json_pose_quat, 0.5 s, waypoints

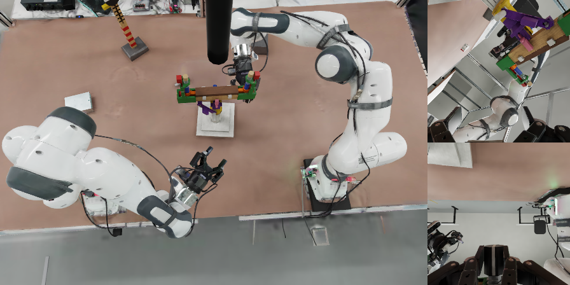R 303 -165 219, -96 -8 -26, 9 -100 -3, 28. L 51 -20 262, 74 -67 11, 42 58 70, 84. Camera -177 11 1164, 29 -1 -96, -6 -100 0
{"right": {"position": [0.303, -0.165, 0.219], "rotation": [0.015, 0.792, 0.045, -0.609], "gripper": 0.028}, "left": {"position": [0.051, -0.020, 0.262], "rotation": [0.745, 0.458, 0.484, 0.016], "gripper": 0.084}}

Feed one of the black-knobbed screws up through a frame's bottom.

{"right": {"position": [0.278, -0.163, 0.217], "rotation": [0.051, 0.797, 0.108, -0.591], "gripper": 0.000}, "left": {"rotation": [0.746, 0.459, 0.483, 0.015]}}
